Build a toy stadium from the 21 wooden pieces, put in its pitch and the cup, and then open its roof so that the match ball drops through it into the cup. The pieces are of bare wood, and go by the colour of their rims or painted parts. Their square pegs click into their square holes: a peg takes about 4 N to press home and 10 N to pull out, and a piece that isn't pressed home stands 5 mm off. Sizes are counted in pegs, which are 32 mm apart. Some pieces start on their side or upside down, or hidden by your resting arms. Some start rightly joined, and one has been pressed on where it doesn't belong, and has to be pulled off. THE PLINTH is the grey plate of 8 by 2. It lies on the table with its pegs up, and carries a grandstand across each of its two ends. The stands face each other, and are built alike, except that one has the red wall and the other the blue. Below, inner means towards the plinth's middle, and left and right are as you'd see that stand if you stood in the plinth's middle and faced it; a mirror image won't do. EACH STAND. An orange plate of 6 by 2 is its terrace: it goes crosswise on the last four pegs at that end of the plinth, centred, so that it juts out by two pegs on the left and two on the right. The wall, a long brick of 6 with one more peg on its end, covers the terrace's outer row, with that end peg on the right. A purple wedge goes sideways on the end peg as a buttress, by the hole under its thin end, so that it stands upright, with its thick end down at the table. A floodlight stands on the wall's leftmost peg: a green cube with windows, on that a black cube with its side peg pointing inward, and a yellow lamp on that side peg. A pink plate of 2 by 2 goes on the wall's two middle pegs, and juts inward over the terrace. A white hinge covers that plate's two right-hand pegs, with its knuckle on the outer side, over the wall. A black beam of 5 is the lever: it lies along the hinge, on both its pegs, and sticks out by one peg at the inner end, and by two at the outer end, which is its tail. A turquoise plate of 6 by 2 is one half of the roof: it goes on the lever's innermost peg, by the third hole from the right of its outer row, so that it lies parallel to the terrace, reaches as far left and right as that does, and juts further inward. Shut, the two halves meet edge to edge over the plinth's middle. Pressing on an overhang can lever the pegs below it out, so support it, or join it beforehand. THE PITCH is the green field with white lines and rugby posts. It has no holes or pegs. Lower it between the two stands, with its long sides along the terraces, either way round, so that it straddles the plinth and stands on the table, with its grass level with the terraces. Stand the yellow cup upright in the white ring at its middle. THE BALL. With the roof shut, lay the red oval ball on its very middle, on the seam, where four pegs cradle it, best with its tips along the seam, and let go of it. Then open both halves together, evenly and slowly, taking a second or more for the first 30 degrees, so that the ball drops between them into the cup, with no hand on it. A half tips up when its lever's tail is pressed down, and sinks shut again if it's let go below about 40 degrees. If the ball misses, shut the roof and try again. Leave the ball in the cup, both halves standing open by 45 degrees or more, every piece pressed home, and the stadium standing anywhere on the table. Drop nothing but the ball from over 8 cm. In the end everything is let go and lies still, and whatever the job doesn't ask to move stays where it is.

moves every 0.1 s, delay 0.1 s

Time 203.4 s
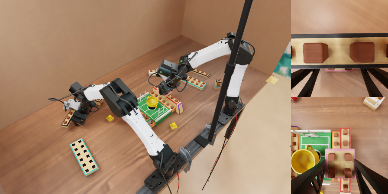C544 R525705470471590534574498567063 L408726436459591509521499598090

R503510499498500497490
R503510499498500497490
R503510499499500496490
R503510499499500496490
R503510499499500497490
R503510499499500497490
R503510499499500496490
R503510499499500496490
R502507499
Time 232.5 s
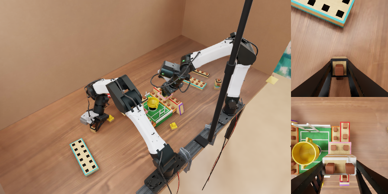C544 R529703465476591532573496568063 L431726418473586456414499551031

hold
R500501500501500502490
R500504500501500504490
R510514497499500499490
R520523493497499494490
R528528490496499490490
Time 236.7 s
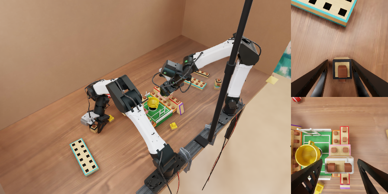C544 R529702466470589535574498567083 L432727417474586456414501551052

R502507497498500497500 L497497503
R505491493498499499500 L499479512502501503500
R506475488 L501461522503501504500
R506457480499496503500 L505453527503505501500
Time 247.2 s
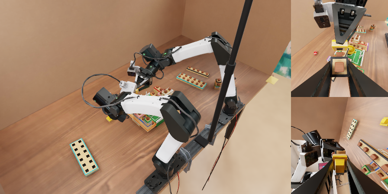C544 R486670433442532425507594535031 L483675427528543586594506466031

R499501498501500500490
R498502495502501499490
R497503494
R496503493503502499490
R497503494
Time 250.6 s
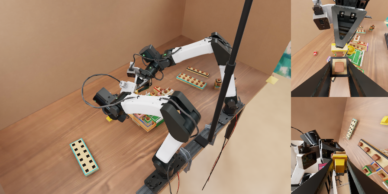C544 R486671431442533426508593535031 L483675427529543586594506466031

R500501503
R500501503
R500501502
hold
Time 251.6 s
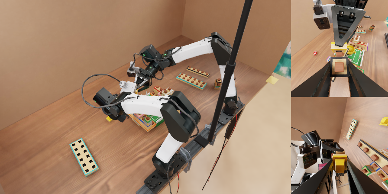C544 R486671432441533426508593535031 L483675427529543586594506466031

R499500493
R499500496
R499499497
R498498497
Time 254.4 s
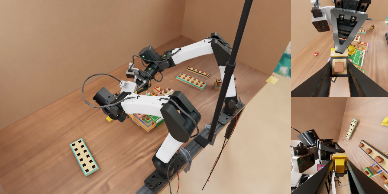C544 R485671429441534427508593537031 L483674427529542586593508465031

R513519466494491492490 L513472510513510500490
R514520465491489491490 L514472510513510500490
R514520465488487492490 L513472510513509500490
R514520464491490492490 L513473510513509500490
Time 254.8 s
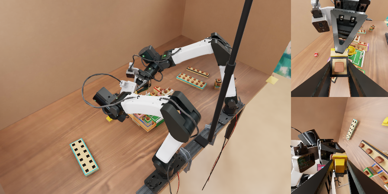C544 R484671430441533426506593537031 L482674427528542586593509465031

R516519461494494491490 L515472510513510499490
R513515473496495491490 L513479506509508497490
R510510484498496492490 L510487503506505496490
R506503495499499495490 L506494500502502496490
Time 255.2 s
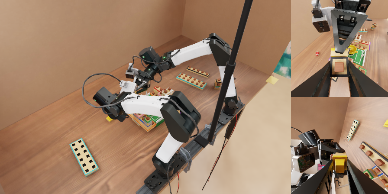C544 R484672429441531425505594535031 L482675427527543586593509466031

R501498506501502499490 L501500498499500497490
R501499505
R500499505
R500498503
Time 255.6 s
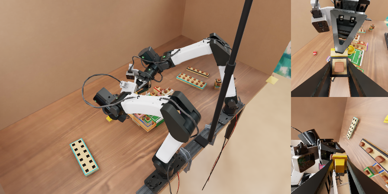C544 R485672429443532425508594534031 L483675426529543585594506465031

R500498503
R499498503 L499498501
R499498503 L499498502
R499498503 L499499502
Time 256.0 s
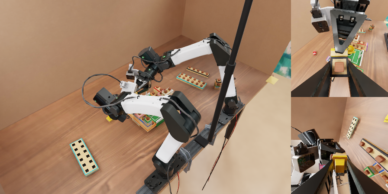C544 R485672429443532424508594534031 L483675426529543585594505465031

R500499503
R500499503
R500498502
R500498502
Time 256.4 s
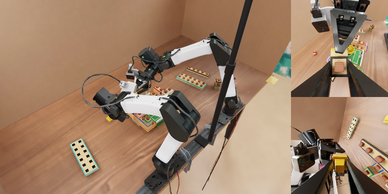C544 R485672429443533425508594534031 L483675427529543585594505465031

R500498502
R501498501
R501498501500501501520
R501498501500501501520
R501499501500500500513
R503498498
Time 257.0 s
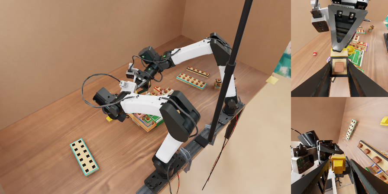C544 R484672430441534427509593536049 L483675427530543585593505465031

R503498497
R503498497
R503499497
R503499497
R509492504499499501500
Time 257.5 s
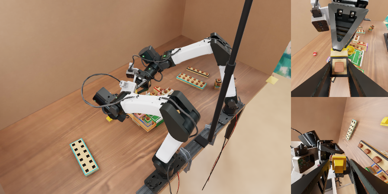C544 R484671430441534427508593536049 L483675427530543586593506465031

R515485513500499502500
R519488523500499501500
R520494529500499500500
R512500520 L498488492499498501490
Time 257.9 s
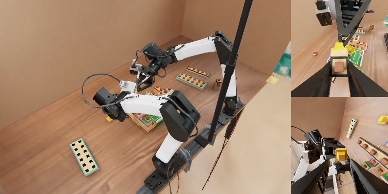C544 R490668435442534426511593534049 L483675427530542586593506465031

R503498509501498503500 L496475485499496501490
R499496500501497504500 L499457476500495505490
R498496498500498503500 L502444471502495511490
R497496498 L517446464501499517490
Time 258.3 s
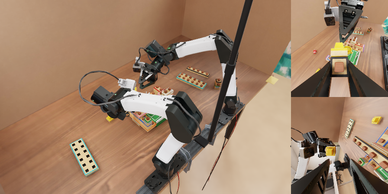C544 R492669440442534426511593534049 L483669423529544585595500468031

R497497498 L529453460499502522490
R497497499 L539493465494515524490
R497498500 L542526472490526526490
R497498500 L527561490486531518490
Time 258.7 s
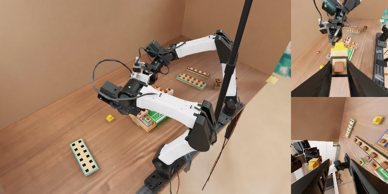C544 R492668439442533426510593534049 L495654410525551582592514463031

R498499501 L515580503483532510490
L510585512481526500490
L509584516480520495490
R499502500 L513572515481513492490
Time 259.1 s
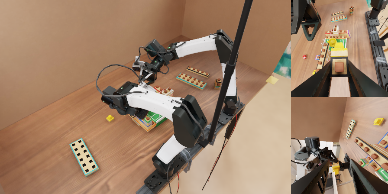C544 R492668440442533426508593535049 L499676413544565562573514434031

R499502500 L515563513482508490490
R499502500 L511547508488502493490
R500503500 L506534504494499497490
R500503500 L504518499497498498490
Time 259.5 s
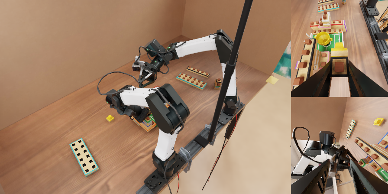C544 R492667440441533426508593535049 L501695420552569549566504425031

R500503500 L506511495496499497490
R500503500 L507509493495499496490
R500503500 L507509493495499496490
R500503500 L507509493495499496490
R500503500 L507509493496499496490
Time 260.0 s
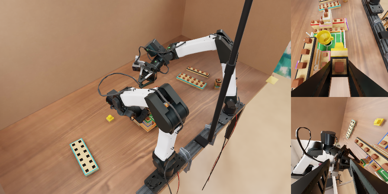C544 R492667440441532426508593535049 L501696421551570550566505425031

R500503500 L506507495496499497490
R500503500 L504504497
R500503500 L502502499
R500503500
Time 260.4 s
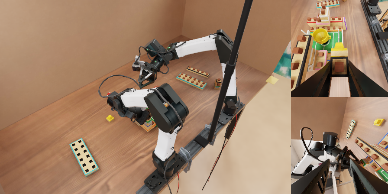C544 R492667440441532426508593535049 L502698420553570548567501426031

R500503501
R500502501
hold
hold
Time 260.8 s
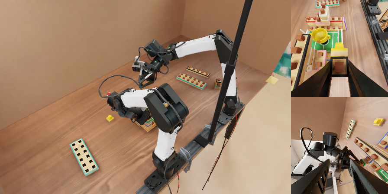C544 R492668440441533426508593535049 L502698419553570548567500426031

hold
L500501500
L499502500
L499502500
L499502500
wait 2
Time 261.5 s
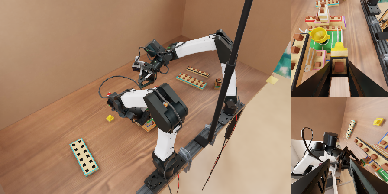C544 R492668440441533426508593535049 L503699419554570547567499426031

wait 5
L499500501
L499501500
hold
L500503500499501499490
L501505500498501498490
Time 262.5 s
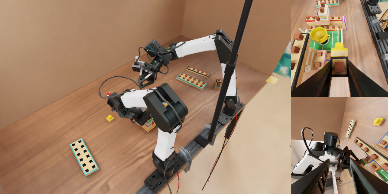C544 R492668440442533426508593535049 L502699419553570547567499426031

L500504500
hold
hold
hold
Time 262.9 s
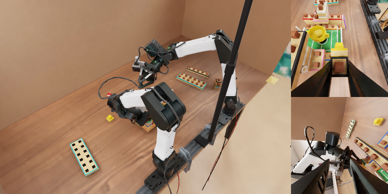C544 R492668440442533426508593534049 L502701419555570546567497425031

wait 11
L499501500502500502490
L499503500503500503490
L499511495499500504490
L499519490496500505490
L499523486494501503490
L499526481491501503490
L499525482493500503490
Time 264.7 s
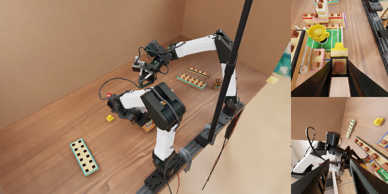C544 R492668440442533426508593534049 L502702419554570546566499425031

L498522483495500503490
L500521484491500507490
L500521485486500511490
L499521484485499508490
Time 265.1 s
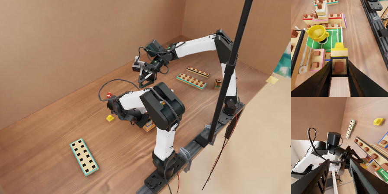C544 R492668440442533426508593534049 L502703419554569548565501424031

L497521483485498503490
L498515487491498501490
L498509493497499500490
L501502496500499499490
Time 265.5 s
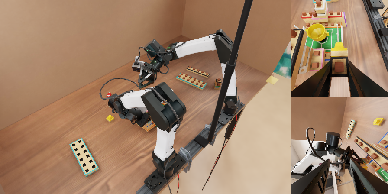C544 R492668440442533426508593534049 L502703419553572546566500425031

L502496499502499498490
L502496499
L501497499
L501497499
L501497499
L501497499
L501497499
L502497500
L502497499
L502497499
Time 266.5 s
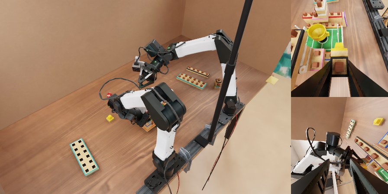C544 R492668440442533426508593534049 L502703419553571547566500425031

L502498499
L502498499
L502498499
L502498500
